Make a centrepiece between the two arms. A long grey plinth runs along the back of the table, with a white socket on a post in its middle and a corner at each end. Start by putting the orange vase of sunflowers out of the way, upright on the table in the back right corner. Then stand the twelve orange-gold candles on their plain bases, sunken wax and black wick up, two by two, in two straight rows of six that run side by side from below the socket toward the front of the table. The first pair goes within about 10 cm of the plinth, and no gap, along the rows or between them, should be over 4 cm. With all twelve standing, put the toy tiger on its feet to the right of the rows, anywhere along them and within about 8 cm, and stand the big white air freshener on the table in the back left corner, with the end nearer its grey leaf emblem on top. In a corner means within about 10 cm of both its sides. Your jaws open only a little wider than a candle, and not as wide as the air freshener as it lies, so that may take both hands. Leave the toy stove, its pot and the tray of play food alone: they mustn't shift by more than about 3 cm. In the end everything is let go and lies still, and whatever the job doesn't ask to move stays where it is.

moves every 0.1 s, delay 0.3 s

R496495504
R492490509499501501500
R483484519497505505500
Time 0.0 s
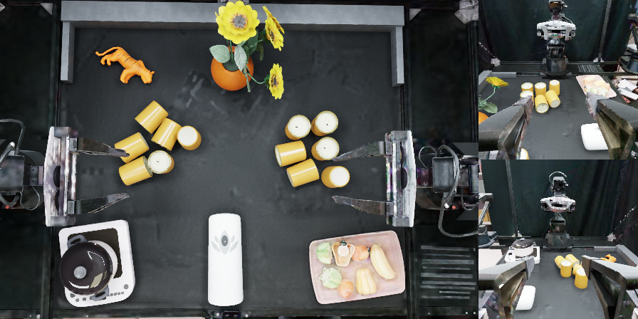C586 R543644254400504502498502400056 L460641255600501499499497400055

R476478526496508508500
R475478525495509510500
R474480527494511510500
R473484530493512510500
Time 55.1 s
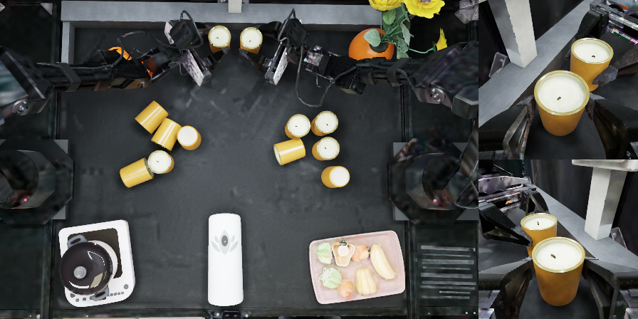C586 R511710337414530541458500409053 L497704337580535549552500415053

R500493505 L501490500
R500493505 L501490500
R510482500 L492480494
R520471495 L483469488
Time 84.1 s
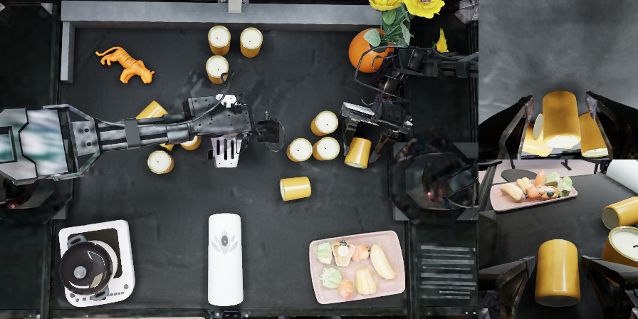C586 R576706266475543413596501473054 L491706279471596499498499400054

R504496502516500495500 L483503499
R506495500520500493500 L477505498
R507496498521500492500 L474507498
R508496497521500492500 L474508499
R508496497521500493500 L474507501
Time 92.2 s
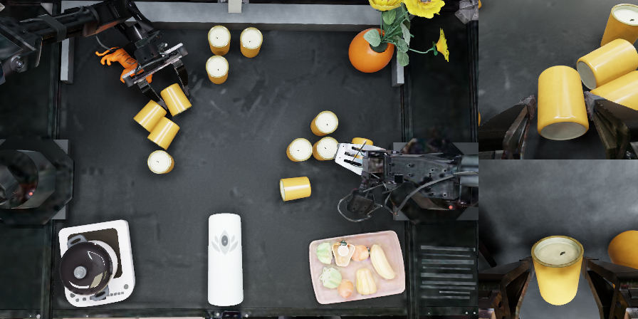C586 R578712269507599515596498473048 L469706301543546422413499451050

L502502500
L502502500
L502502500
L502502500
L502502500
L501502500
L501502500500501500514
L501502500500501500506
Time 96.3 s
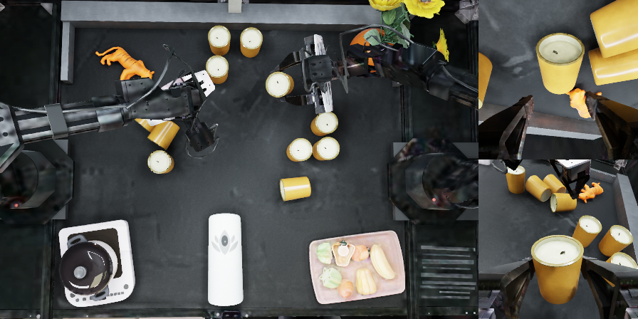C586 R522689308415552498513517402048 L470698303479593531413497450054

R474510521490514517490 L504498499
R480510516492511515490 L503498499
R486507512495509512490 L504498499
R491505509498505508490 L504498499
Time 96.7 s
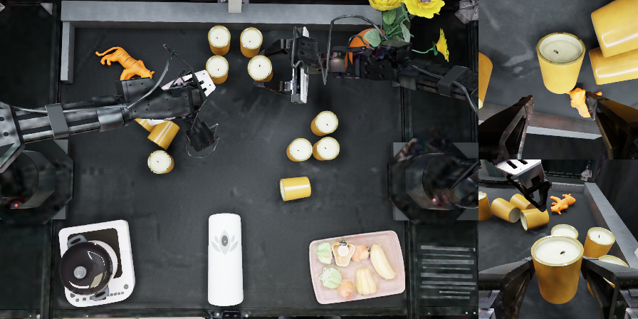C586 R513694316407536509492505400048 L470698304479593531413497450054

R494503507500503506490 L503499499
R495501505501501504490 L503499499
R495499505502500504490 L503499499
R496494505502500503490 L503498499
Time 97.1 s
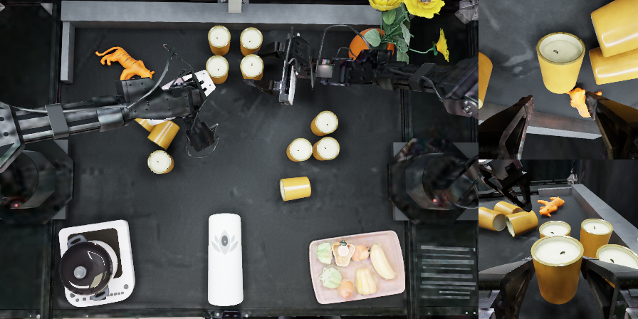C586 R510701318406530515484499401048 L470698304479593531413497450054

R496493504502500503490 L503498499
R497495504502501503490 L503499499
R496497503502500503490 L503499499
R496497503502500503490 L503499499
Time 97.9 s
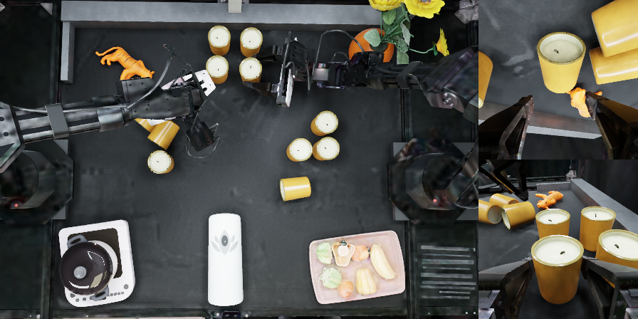C586 R510706319406529515484499401048 L470697304479593531414497450054

R497492503 L502500498
R498493503
R498492503 L502499499
R498492503
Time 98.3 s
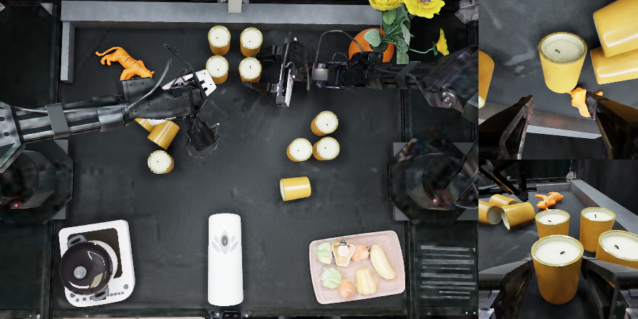C586 R510706319405529515484499401048 L470697304479593531414498450054

R498492503
R498492503
R498492502
R498492503
R498492502
R498492503
R498492503
R498492503
R498492503
R498492503
R498493502
R499493502
R499494502
R499494502
R499494501
R499495501
R499495501
R500495501
R500495501500500502514
R499495501500500502508
R499495501500500501507
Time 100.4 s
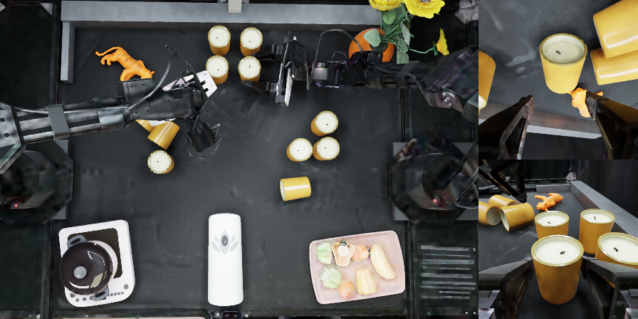C586 R509706319405528515484500401048 L470697303480593531413498450054

R500496501
R501496502
R501497501
R501496502
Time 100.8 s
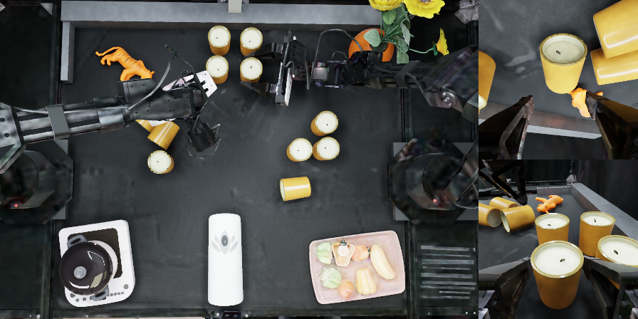C586 R509705319405528515484500401054 L470697303480593531413498450054

R511486500 L501507501
R521475498 L501515500
R521480498 L500513500
R523480496499503499500 L498515500
R523477492497504497500 L497517500
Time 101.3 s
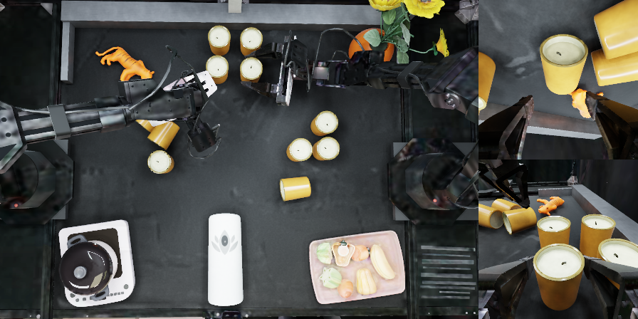C586 R511701318405527514486500401054 L471699304480593532413498450054

R523474490496504497500 L497517499
R524475487494507495500 L497518499
R524476484491510492500 L496519500
R518483484492508493500 L496516499
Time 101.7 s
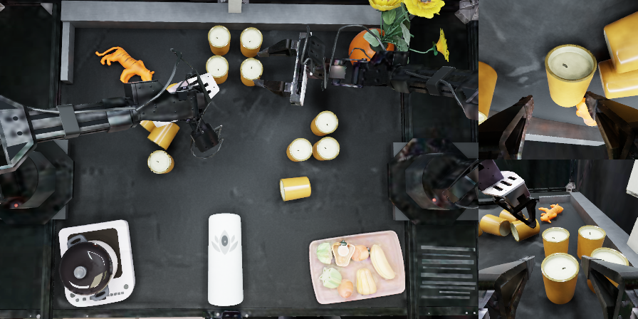C586 R517691316405528516483499401054 L472703304480593532413499450054

R519490477492507493500 L496512499
R524496473490509492500 L496512499
R523498474490508492500 L496510499
R525502472490508492500 L495507499
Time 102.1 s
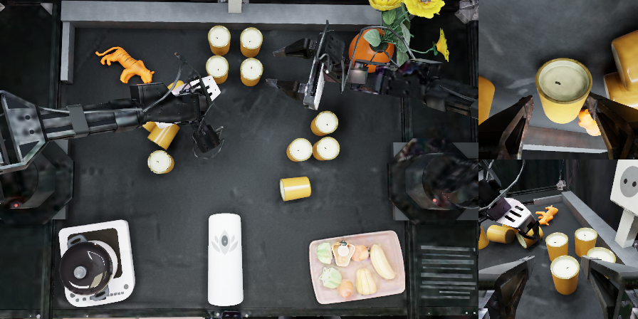C586 R524682312410536524472492404054 L472708304480593532413499450054

R528505470490510492500 L496504499
R526506471491509492500 L495503499
R527508470490509493500 L496502499
R529510469490510493500 L496503499
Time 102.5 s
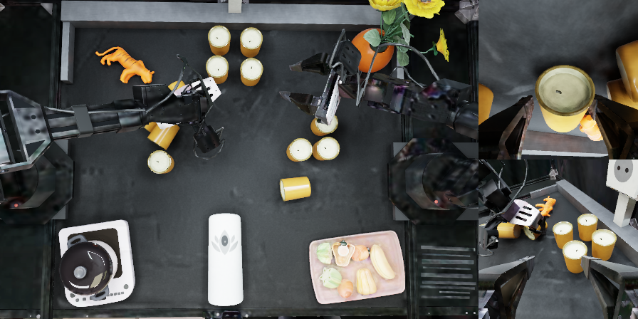C586 R532679303416545529460483410054 L472710304480593532413499450054

R530511468491510493500 L496502499
R530512468493509494500 L495503499500500501460
R530513468493508495500 L496502500500499501460
R530513470493507496500 L496502499500500501460
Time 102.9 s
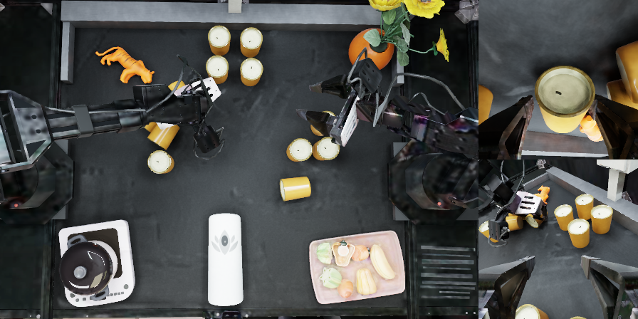C586 R541678292422552534448474418054 L472710304480593532413499450054

R530516469491506496500 L495502499500500501460
R531518469492505496500 L495502499500500501460
R525518474493503497500 L495502499
R524521475495501496500 L495502498
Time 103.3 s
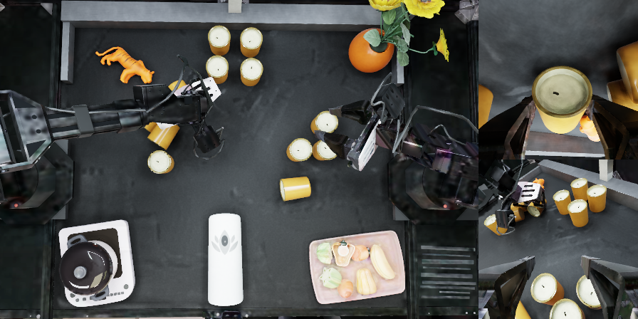C586 R550678281425555537441469426054 L472710304480593532414499450048

R526524476495501495500 L496502499
R519522482498499494500 L496502499
R517528486501499489500 L496502499
R518535489502501485500 L496502499
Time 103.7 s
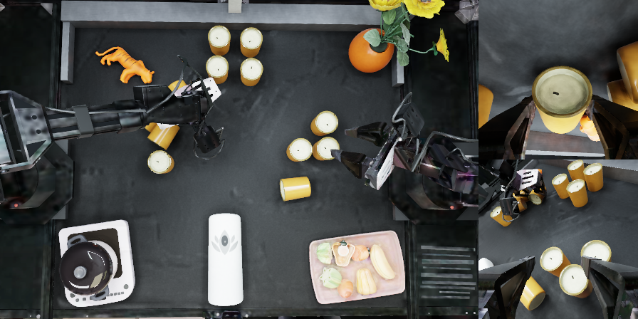C586 R558681271425557534439460432054 L472710304480593532413499450048

R514529491503500486500 L496501499
R511529494507500483500 L496502499
R511530498510503481500 L497501499
R508525498510501483500 L496502499
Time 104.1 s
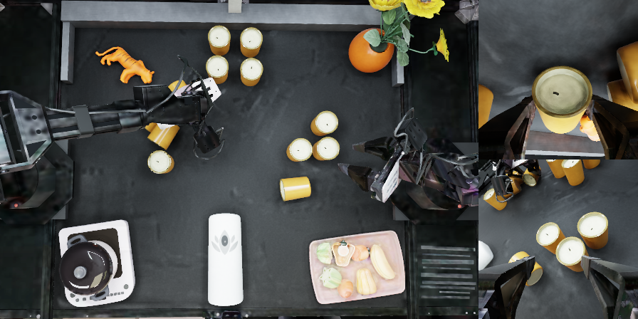C586 R563688265430564531436464432054 L472710304480593532413499450048

R505518498511500485500 L496502499
R504517501511501486500 L496502499
R503516500511500487500 L496502499
R502511501509500491500 L495502499
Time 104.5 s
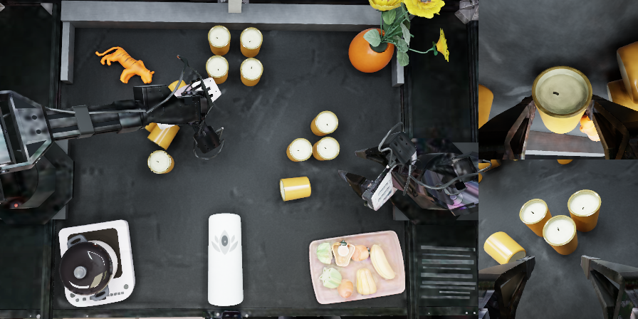C586 R566696264443573539430481432054 L472710304480593532413499450048

R502510502507500493500 L495502499
R501510502505500495500 L496502499
R501510503505500495500 L496502499
R500510502505499495500 L496502499
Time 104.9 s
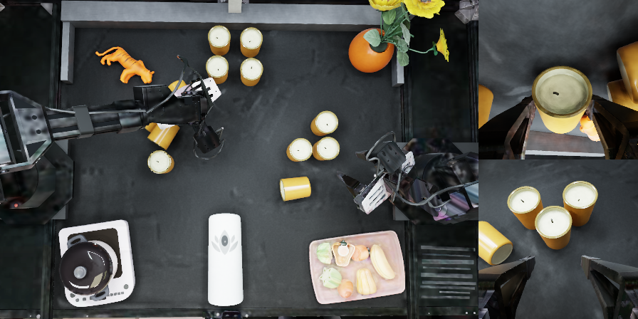C586 R567700264451575544428494431054 L472710304480593532413499450048

R501511502505499495500 L496502499
R501509501504499496500 L496502499
R501506501503499497500 L495502499
R501504502503499498500 L496502499
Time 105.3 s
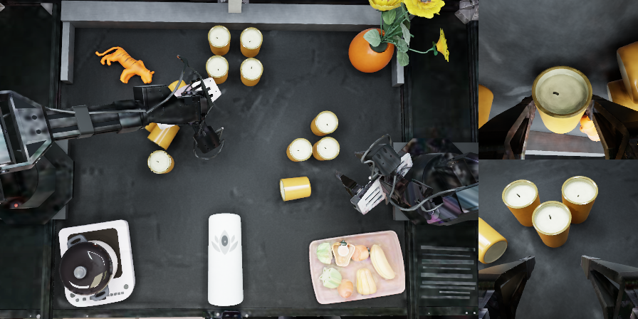C586 R567702264454576546428498431054 L472710304480593532413499450048

R501503503503499498500 L496502499
R502504503503500497500 L496502499
R502503503503500497500 L495502499
R502503503503499497500 L495502499
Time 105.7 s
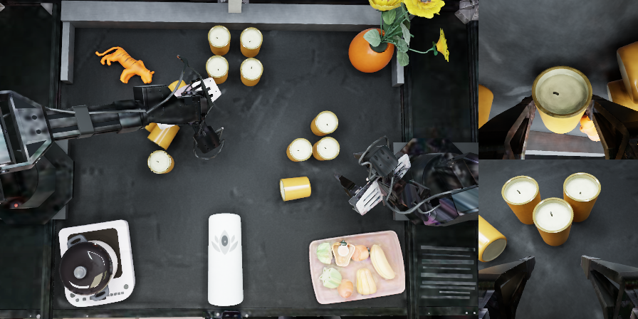C586 R567703263453576546428498431054 L472710304480593532413499450048

R502503503503499498500 L496502499
R502503503503500498500 L496502499
R502504504503500497500 L496502499
R502504504504500497500 L496502499
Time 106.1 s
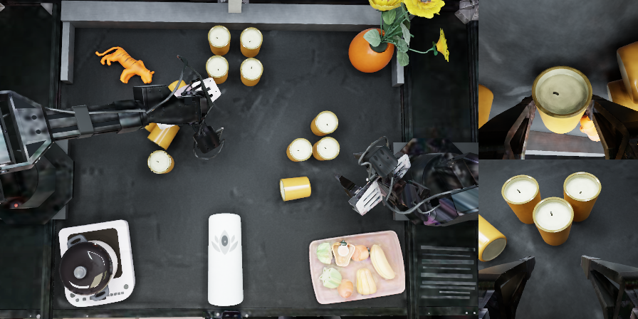C586 R567703263454576546428498431054 L472710304480593533413499450048

R502503504504500497500 L496502499
R502503504503500498500 L496501499
R501502503503499498500 L497501499
R502503503503500498500 L496502499
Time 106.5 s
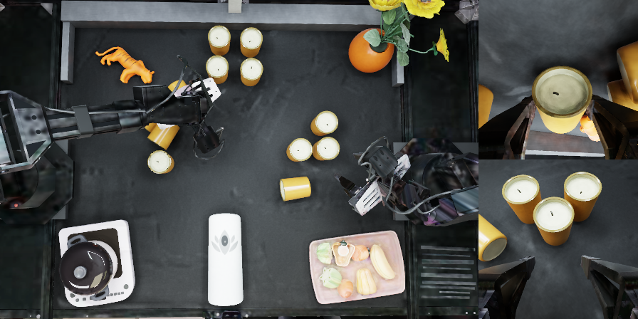C586 R567703263454576546428498431054 L472710304481593533413499450048

R502503503503500498500 L496501499
R502503503503499498500 L497501499
R502503504503499497500 L497501499
R502503504504499497500 L496502499
R503503504503500497500 L497501499
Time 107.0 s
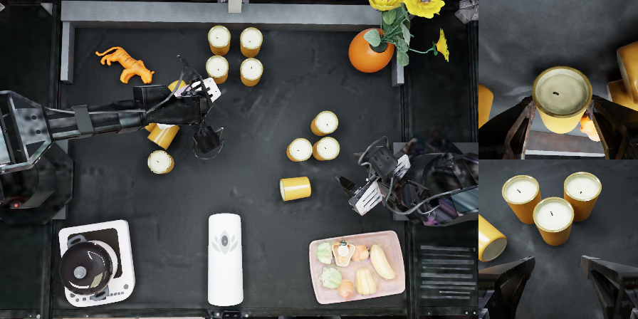C586 R567703263453576546428498431054 L472710304481593533413499450048

R502503504503500498500 L497502499
R502503504503500498500 L497501499
R502503504503500497500 L496502499
R503503504503500497500 L497501499
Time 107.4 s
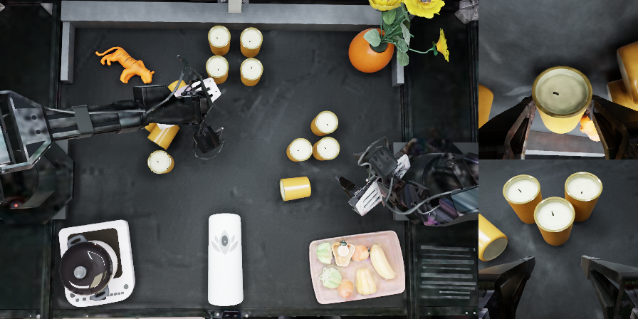C586 R567703263453576546428498430054 L472710304481593533413499450048

R503503504503500497500 L497501499
R502503504503500498500 L496502499
R502503504503500498500 L496502499
R502503504503500498500 L497501499
R499507512503500497500 L497490499500498498490
R494511519503500498500 L497479499500497496490
R491514526504501497500 L499477499500494489490
R490516526504501496500 L502479501501492483490
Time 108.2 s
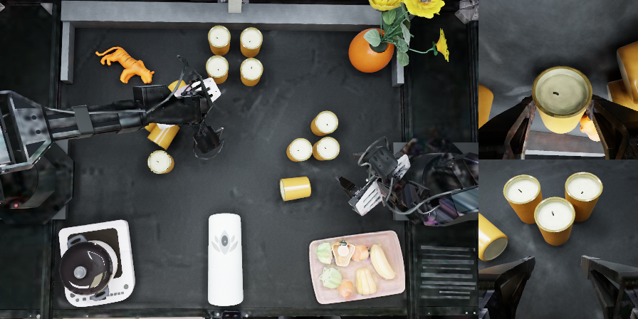C586 R566703263452576545429497429054 L472710304480593532413499450048

R490515525503500496500 L505482502502490479490
R488514522502500497500 L504484503501489478490
R488511519502500498500 L505484503501490478490
R490510516502500497500 L506485504500490478490
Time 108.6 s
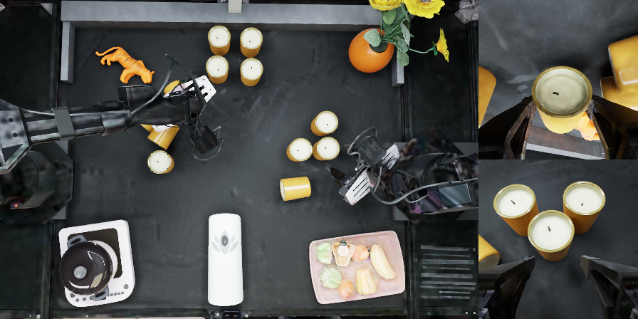C586 R562707270453575546428499430054 L472705302492594532419512443048

R495507511502499497500 L508486503499490478490
R499505507502500498500 L509487503498489478490
R503505505502501497500 L511488502497489478490
R503505504502501497500 L512490502497489478490
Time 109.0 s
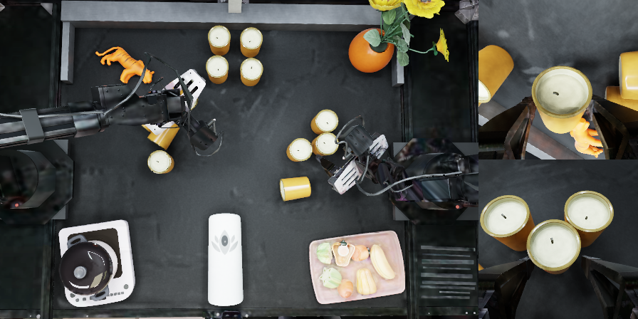C586 R557709275453575546429499430054 L475702302512594532432531434048

R503504504502501498460 L513491502496489478490
R503504504502501498460 L513492502495488479490
R504504504502500497460 L513493502494489479490
R504504504502500497460 L513494503494489479490
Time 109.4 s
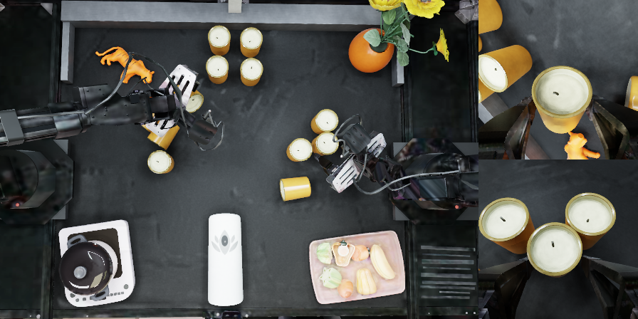C586 R557709275453575546429498430049 L479700302531590531451543425048

R504505504502500497460 L514494503493489479490
R503504503 L514494502492489480490
R503504503 L514495502491489480490
R504504504502501497490 L514496502490490481490
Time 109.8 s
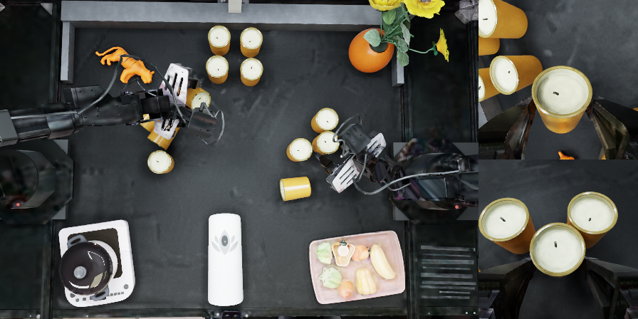C586 R557709275453575546429499430049 L484700301548583530472546416048

R504504504502501498490 L513498503489490481490
R503504504502500498490 L512501503488490482490
R503504504502500497490 L513503503487490482490
R504504504502501497490 L512504502488492483490
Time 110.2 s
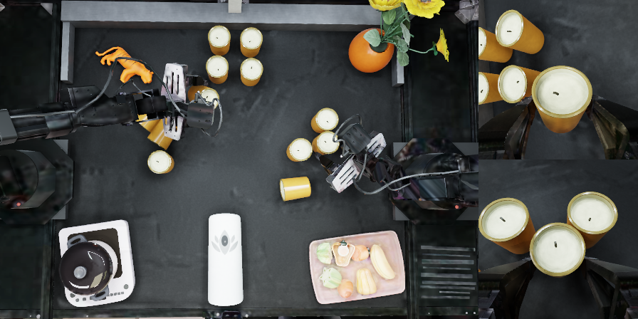C586 R557709275453575546428498430049 L489698300562573527493540409048

R504505503502500497490 L511506502488492484490
R503504503 L510507502486491484490
R503504504502500498490 L508509503485491484490
R503504504 L506510503485491485490
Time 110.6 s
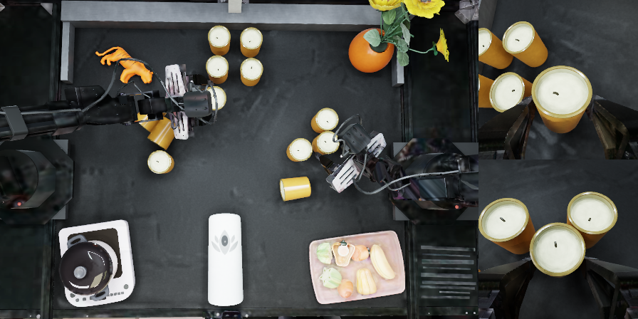C586 R557709275453575546428499430049 L494699300574563524511525404048

R504505504502501497490 L503512504489493489490
R505505504502501497490 L501513503493496494490
R504505504502501497490 L500512504496497496490
R504504504502501497490 L500510504497498497490
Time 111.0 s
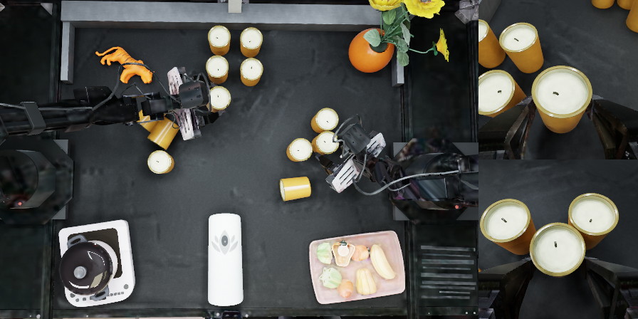C586 R557709275453575546429498430049 L497702300581554522523505403048

R504504504502500497490 L499509504498498498490
R504504503502500497490 L498508504
R504504503 L498508504
R503504503 L498510504
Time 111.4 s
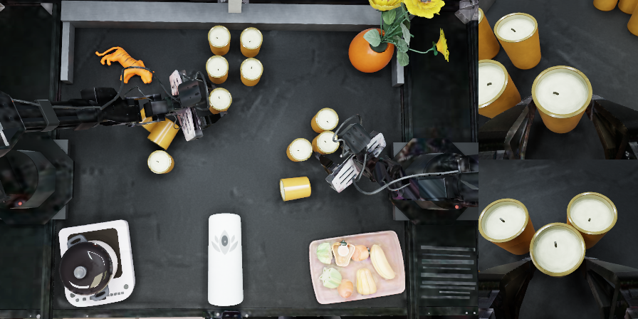C586 R557709275453575546428499430049 L497706300583552521524500403048

R504504504 L497509504
R503504503 L496508504
R503504503 L495508503
R503504503 L495508503501499503490
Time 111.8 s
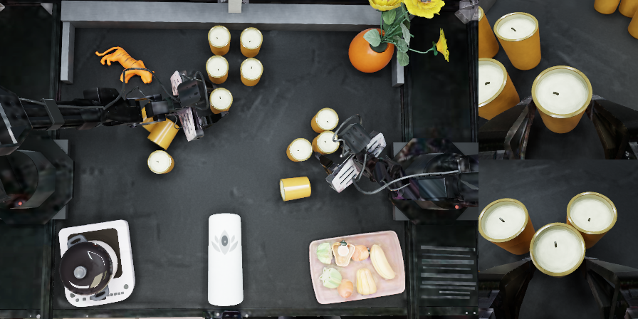C586 R557709275454575546428499430049 L498706300584550521525499403048

R503504503 L496508503
R503504503 L496508503
R503504503 L496508502
R503504503 L496508503
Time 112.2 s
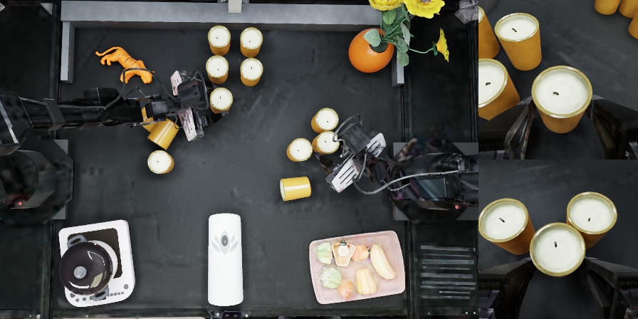C586 R557709275454575546428499430049 L498706300584549522525499403048

R504504503 L496508502
R504504503 L496508502
R503503502 L495508502
R503503502 L495508502
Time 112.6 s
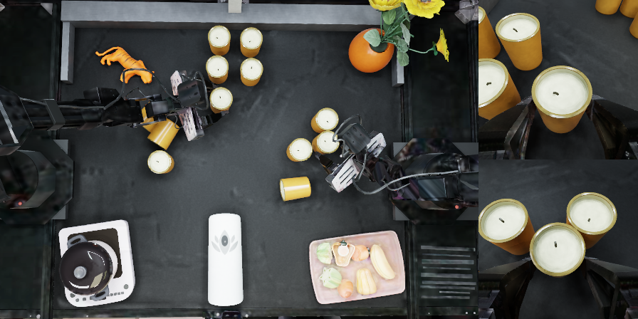C586 R557709275454575547428499431049 L498706300584549522526499403048

R503503501 L496508502
R503503501 L496508502
R503503501 L496508502
R504504502 L496508502
R504504502 L496508501
R504504501 L496508502
R503503501 L496508502
R503503501 L496507502
R504504501 L495508502
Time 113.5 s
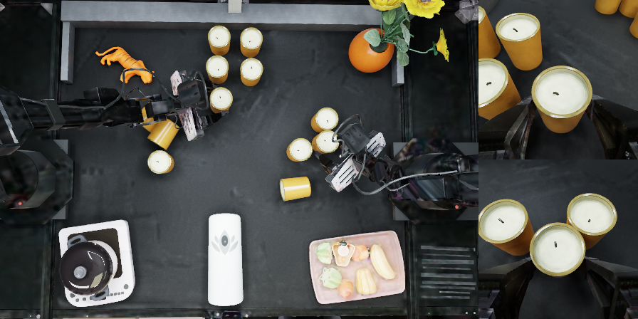C586 R557709276454575547429500430049 L498706300584550522526499403048

R503503501 L496508502
R504504501 L496508502
R503503501 L495508502
R503503501 L496508502
R503504500 L496508502
R503503500 L496508502
R503504500 L496508502500500503514
R503504501 L496508502500500503508
R504504501 L496508502500500502507
R503503501 L498503503
R503503500 L498501503
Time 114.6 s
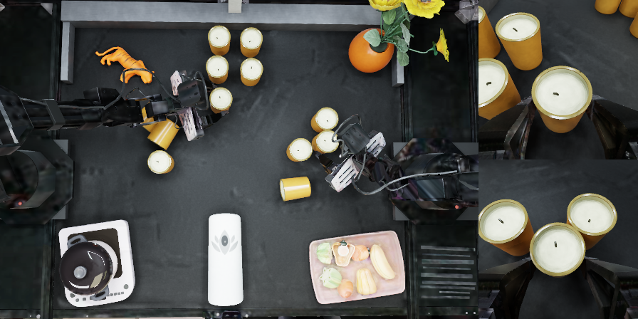C586 R557709276454575548428500430049 L497708300583552522525500403053

R503503500 L498501504
R504492501 L488490501
R503480501 L476480498
R499465502 L471463494500494497500
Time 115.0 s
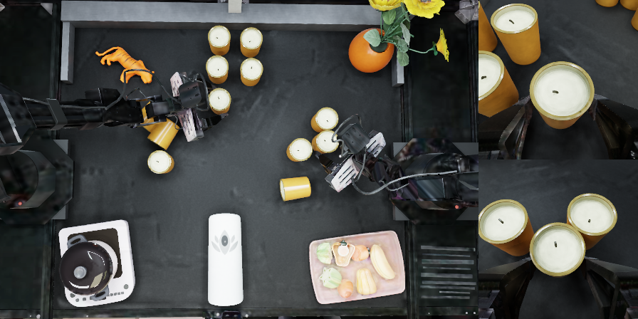C586 R557709276454575548428500430049 L497709300583552521525500403054

R494456504499503502490 L470455491501490493500
R482456511498504503490 L470458482500487491500
R471459517498504503490 L472464472500486491500
R464471522499504503490 L473476470499488493500
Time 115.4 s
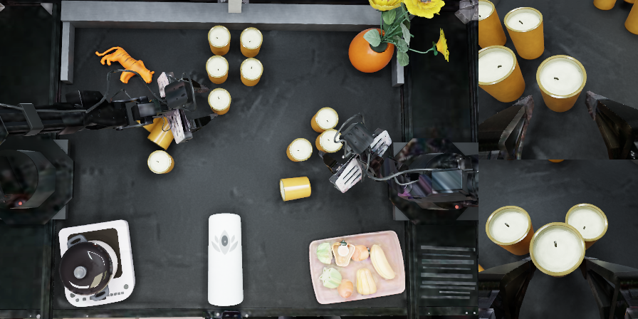C586 R557700276455576547430504428048 L489699298583550526531499405054

R462482523499504502490 L474485471498490496500
R463490521 L475493477497492498500
R462492522 L476497476497493499500
R461494523 L475499475497494500500
